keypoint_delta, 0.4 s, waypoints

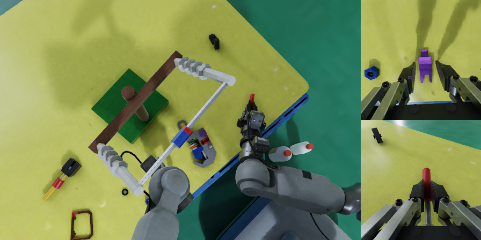R 251 926 241, 17 50 85, 98 0 -20, 14. L -41 942 -25, -3 100 1, 74 2 67, 34. Camera 957, 0 98 19, 100 0 0

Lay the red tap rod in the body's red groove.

R505502500528500495500500497 L499500500505500504498500498
